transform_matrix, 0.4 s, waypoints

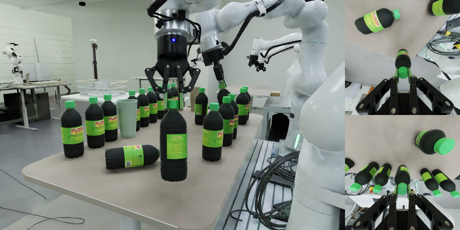R 356 -110 216, -29 -5 -95, 15 -99 0, 31. L 339 454 216, -15 25 -96, -86 -51 0, 31. Camera 98 962 315, 42 -88 -22, -90 -43 1
right matrix: 0.944 0.150 -0.295 0.356 0.142 -0.989 -0.049 -0.110 -0.299 0.005 -0.954 0.216; gripper: 0.031
left matrix: 0.485 -0.861 -0.152 0.339 -0.824 -0.509 0.250 0.454 -0.293 0.004 -0.956 0.216; gripper: 0.031

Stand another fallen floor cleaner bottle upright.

right matrix: 0.969 -0.062 -0.238 0.338 -0.061 -0.998 0.014 -0.112 -0.239 0.001 -0.971 0.216; gripper: 0.000
left matrix: 0.220 -0.974 -0.048 0.327 -0.948 -0.225 0.225 0.446 -0.230 -0.004 -0.973 0.214; gripper: 0.000
